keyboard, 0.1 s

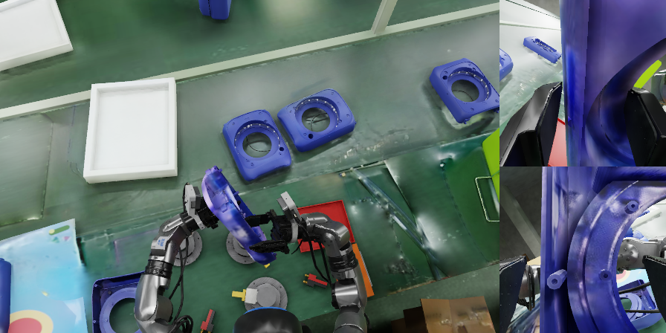R -5 851 229, -94 -28 -20, -32 50 81, 74. L -43 918 338, 88 -16 45, 32 -50 -81, 39. Camera 1167, 0 91 42, 100 0 0

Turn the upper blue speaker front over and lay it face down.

R> x1 L> x39
